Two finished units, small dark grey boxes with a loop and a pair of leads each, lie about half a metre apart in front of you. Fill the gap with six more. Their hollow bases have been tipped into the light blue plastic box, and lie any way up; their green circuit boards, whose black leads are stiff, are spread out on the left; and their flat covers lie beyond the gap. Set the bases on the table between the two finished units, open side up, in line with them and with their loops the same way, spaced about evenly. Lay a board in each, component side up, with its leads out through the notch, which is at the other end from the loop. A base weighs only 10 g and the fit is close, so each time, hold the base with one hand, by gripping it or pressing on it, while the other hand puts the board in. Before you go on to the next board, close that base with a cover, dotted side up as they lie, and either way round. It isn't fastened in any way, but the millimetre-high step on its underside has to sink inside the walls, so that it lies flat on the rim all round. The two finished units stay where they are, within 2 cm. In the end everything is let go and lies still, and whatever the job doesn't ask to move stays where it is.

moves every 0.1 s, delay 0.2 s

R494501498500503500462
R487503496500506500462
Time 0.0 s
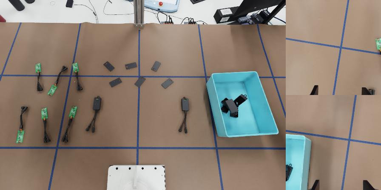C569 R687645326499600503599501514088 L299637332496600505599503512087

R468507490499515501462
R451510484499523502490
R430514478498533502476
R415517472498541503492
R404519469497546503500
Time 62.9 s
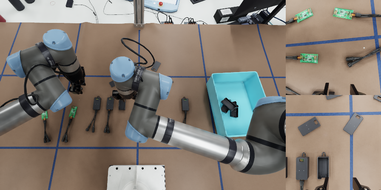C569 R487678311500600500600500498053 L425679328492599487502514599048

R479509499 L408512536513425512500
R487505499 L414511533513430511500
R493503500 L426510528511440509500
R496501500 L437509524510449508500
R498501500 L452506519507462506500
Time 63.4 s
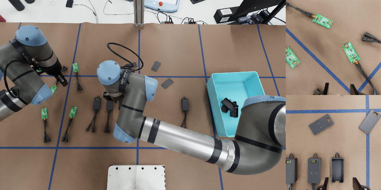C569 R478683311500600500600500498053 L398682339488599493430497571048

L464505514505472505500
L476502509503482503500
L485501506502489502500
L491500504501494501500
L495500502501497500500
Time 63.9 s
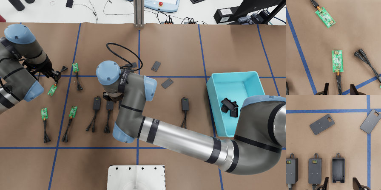C569 R477683311500600500600500498053 L385684344484599494409488538048

L497500502
L497499501
L498499501
L498499501
L498499501
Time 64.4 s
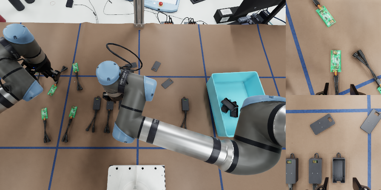C569 R477683311500600500600500498053 L384684344484599494407487535048

L499499501
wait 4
L500506500500500500480
L500511499500500500480
L500523499500500500480
L501533498
L502534498500501501494
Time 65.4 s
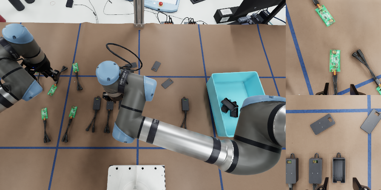C569 R477683311500600500600500498053 L383685345484599495407487534040

L502531499
L502525499
L502519499
L502513499
L502509499
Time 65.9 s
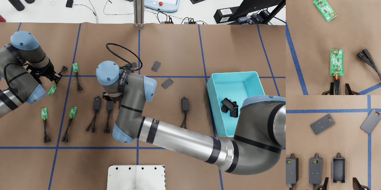C569 R477683311500600500600500498053 L383694345484599495407486535027

L502505499
L502503499
L502502499
L502502499
L502502499
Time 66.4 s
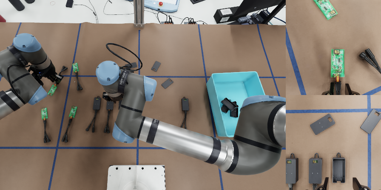C569 R477683311500600500600500498053 L383696345484599495407486535027

L502502499
hold
hold
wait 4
R500501503499499503460 L499499500500500500472
R499502505499497505460 L499499500500500500472
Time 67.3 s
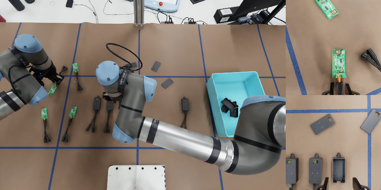C569 R477683311500600500600500498053 L384696344483598495407486535027

R498506512498491513460 L499499500500500500472
R498509519497486519490
R498512524496481525462 L499499500500500500486
R498514528495478529478 L499499500500500500487
R499515529494477531487 L500493501500500500487
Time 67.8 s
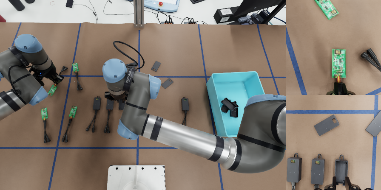C569 R476684313491600498599509504018 L383696344483598495407486535012

R499515530494476532487 L500487501
R500519526495479528500 L500472501
R501522522496482524500 L501458500500501499490
R502523515498488516500 L518456490499518498490
R501521509499493510500 L536458481498535496490
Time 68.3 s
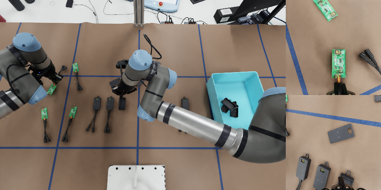C569 R475689321462592487589540524001 L383693344483598495408486535012

R501518505499496506500 L554468471498553494490
R500514503500498503500 L568477464497566493490
R500510502 L577485458497573493490
R500507501 L581490456497578492490
R499504501 L584494455498580493490
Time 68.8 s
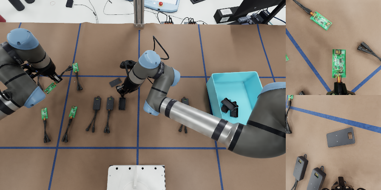C569 R476695324454587482581550531001 L394682338487599499427491568012

R499503500 L585497454499581493490
R499502500 L585500454500582495490
R500502500 L586503454501582495490
R500502500 L586506454503582496490
R500502499 L586508454505582497490
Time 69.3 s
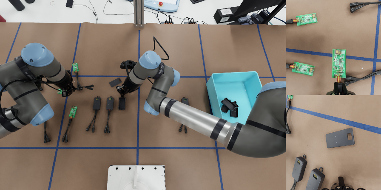C569 R476696324453587482581550531001 L418680325495600504501496600012

R500502499 L586511455506581497490
L585513455507581497490
L580513458508576497490
L575513460508571498490
L565512465507561498490
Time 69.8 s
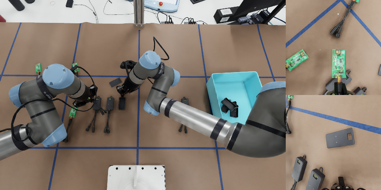C569 R476696325453586482581550531001 L443683312504600509575491565012

L555512470506552499490
L542509477504539499490
L531507483503529499490
L520505489502518499490
L512504493501511499490
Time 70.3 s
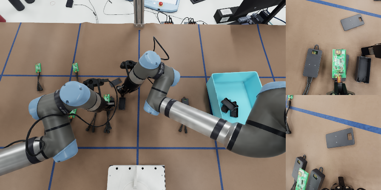C569 R476696325453586482581550531001 L462686302512599510599487509012

L507503496501506500490
L504502498
L503502499
L502501499
L502502499
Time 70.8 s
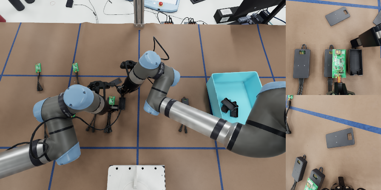C569 R476696325453586482581550531001 L465687300514598510599486496012

R500502499 L501502499
R500502499 L501502499
L501502499
L501501499
L501501499
R500502499 L501501499
hold
R500502499
hold
L505501500500500498490
R500502499 L510501501500500496490
R500502499 L521502502501499491490
L531503503502499486490
L536503504503499484490
R500502499 L538503504503500484490
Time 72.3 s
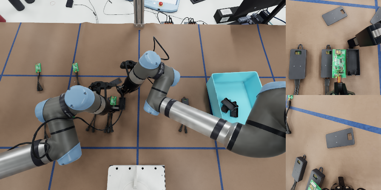C569 R476696325453586483581550531001 L468687300517598510598483496012

L529505502502500487490
R500502499 L520506501502500491490
R500502499 L511506500501500494490
R500502499 L505506499501500497490
R500502499 L501505499
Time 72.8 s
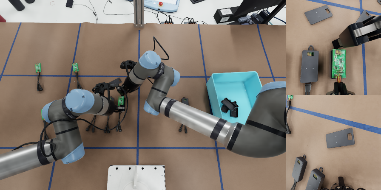C569 R476696325453586483581550531001 L477689300531594513595469496012

R500502499 L499505499
L498505499
R500502499 L498505499
R500502499 L498505499
L498504499
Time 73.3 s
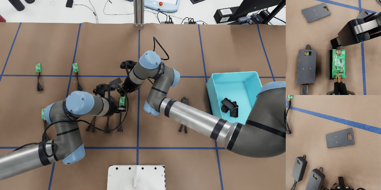C569 R476696325453586483581550531001 L478690300533594513595468496012

R500502499 L498504499
R500502499 L498504500
L498504500
R500502499 L497504500
R500502499 L497504499
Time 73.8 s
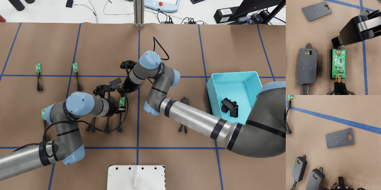C569 R476696325453586483581550531001 L478692300533594513594468496012

R500502499 L497504499
R500502499 L498504499
R500502499 L498504499499500500490
R500502499 L499503500497500500490
R500502499 L499503500496500500490
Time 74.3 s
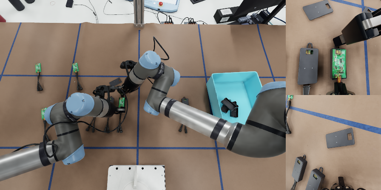C569 R476696325453586483581550531001 L477693300533594513594468496012

R500502499 L499502500494500501490
R500502499 L499500502494499502490
R500502499 L499500502495499506490
R500502499 L500500502495500509490
R500502499 L500500502497500509490
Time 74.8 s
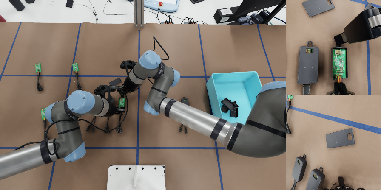C569 R476696325453586483581550531001 L477694299532594509595468497012

R500502499 L500499502498500507490
R500502499 L499499502499500504490
R500502499 L499498502
R500502499 L499498502
R500502499 L499498502
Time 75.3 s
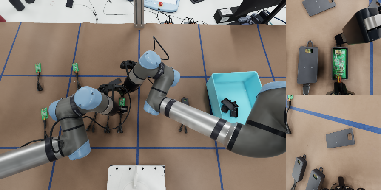C569 R476696325453586483581550531001 L477694299525597506597475498012

R500502499 L499498502
R500502499 L499498502
R500502499 L499498502
R500502499 L500499501
R500502499 L500499501
R500502499
R500502499
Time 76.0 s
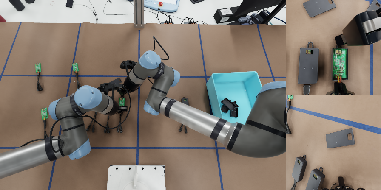C569 R476696325453586483581550531001 L477694300524597506597476498012

R500502499 L500500500500500500514
L500500499500500500514
R500502499 L500501499500500500514
R500502499 L500501499500500500514
R500502499 L500501499500500500507
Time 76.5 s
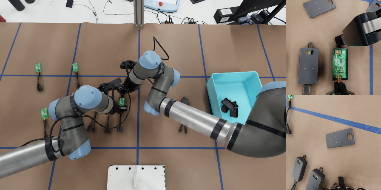C569 R476696325453586483581550531001 L477694300524597506597476498015

hold
R504497501 L500495499
R508492503 L500489500
R522481507 L498471504500503501500
R536471512 L496456508501506502500
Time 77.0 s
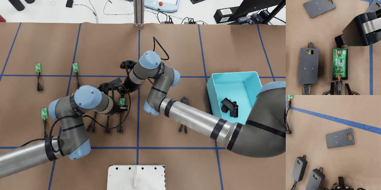C569 R476696324453587483581550531001 L477693300524597506597476498026

R556462516499501500500 L487457531503522506500
R571456517499502500500 L479462553505537510500
R585455514498511499500 L472476573505551514500
R593455509496519498500 L468487587505560516500
R599460499493535497500 L466499588504561516500
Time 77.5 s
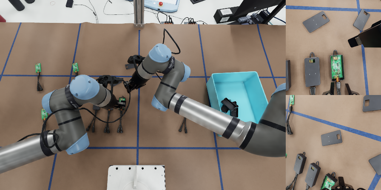C569 R488688328453587482581550530001 L475683306521598505596480483026

R602464491490547496500 L467506586503560515500
R604468484488557496500 L471510575501552513500
R604470480487564496500 L475511564500545511500
R605471478487568496500 L481510549500534508500
R605471477486570495500 L486508536500525506500
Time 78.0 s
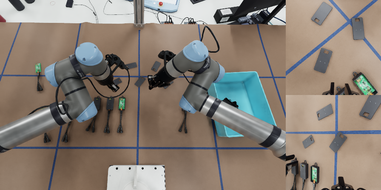C569 R517676327452587493587548495001 L466683331507600501571496429026

R605472476486571495500 L492505523500516504500
R605472475486571495500 L495503513500509502500
R605473474486571495500 L498501507500505501500
R605473474486571495500 L499501504
R606475474487572496500 L500500502
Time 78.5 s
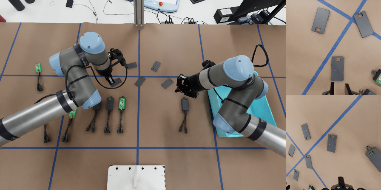C569 R548668320459590514562538431001 L462685341501600500551500414026

R606477474487573497500
R607484477490575500500
R607490478492576502500
R600498482496573505500
R593505485499569507500
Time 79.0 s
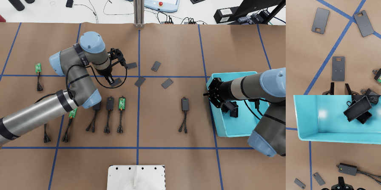C569 R580661312478594525497525403001 L462685342501600500549500413026

R579508488502560507500
R566511490503551507500
R549509493503539505500
R536508495502529504500
R523505497502518503500
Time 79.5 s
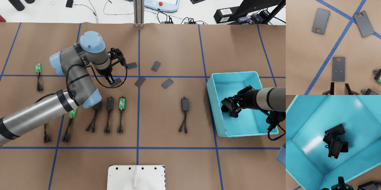C569 R606663308493594534435521427001 L462685342501600500549500413026

R513503498501511502500
R507502499501506501500
R504502499
R502501500
hold
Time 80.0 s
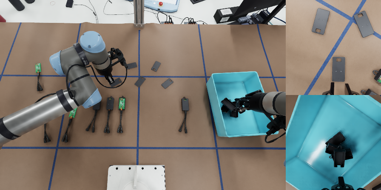C569 R613664307497593536421520442001 L462685342501600500549500413026

hold
hold
R503506498499500500540 L503504502500500500518
R505511496499500499540 L506507503500500500518
R510525491499500499540 L512517507500500500518
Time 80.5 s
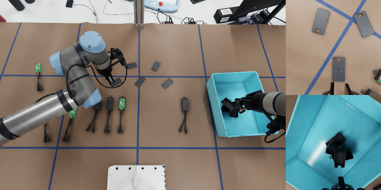C569 R613664307497593537421520443001 L462685342501600500549500413026

R515537487498500499540 L518525509500500500518
R517544487498500499534 L516530507
R517547488498500499519 L513532504
R513542494498500500509 L508527502
R508536499499500500509 L505522500
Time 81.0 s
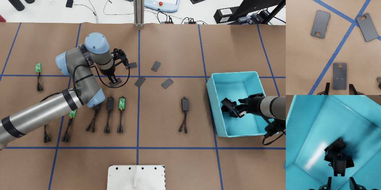C569 R616672304498594535421520442041 L465690344501600500550500413044

R504527502 L503516499
R501520503 L503512499
R500515504 L502508498
R499512503 L502505498
R499510503 L502503498
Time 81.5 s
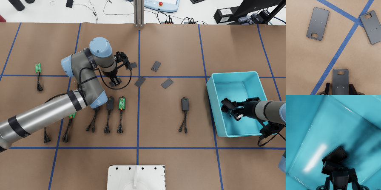C569 R619682303498594534421520442050 L466696345501600500550500413044

R499508503 L502502498
R499505502 L501501499
R499503501 L501501499
R499502501
hold
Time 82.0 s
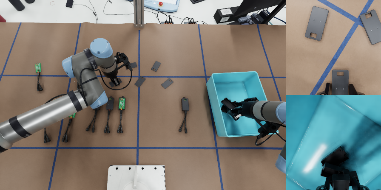C569 R619684304498594534421520442050 L466697344501600500549500413044

hold
hold
R499500500500500500460 L500500500500500500460
R499500500500500500460 L500500500500500500460
R499500500500500500460 L500500500500500500460
hold
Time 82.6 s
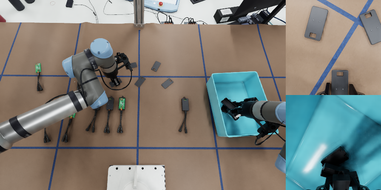C569 R619685304498594534421520442050 L466697344501600500549500413044

R499500500500500500465 L500500500500500500466
R500500500500500500465 L500500500500500500466
R500500500500500500465 L500500500500500500466
hold
hold
